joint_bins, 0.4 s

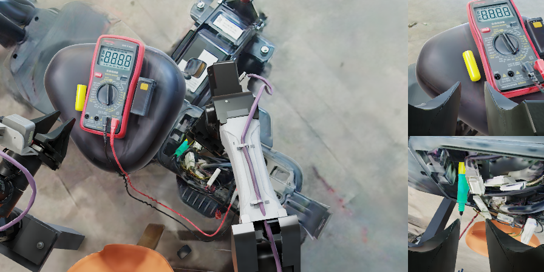R joints 37 137 118 -62 -12 47, 345 27 44, -1 26 -96, -16 -95 -26, 30. L joints -45 21 20 -4 -46 -6, 234 246 218, 100 2 -6, 3 -100 3, 29. Camera 131 -101 993, 24 13 -96, 46 -89 0

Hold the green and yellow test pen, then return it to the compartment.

128 130 129 129 127 129 85 127 128 126 131 127 129 83
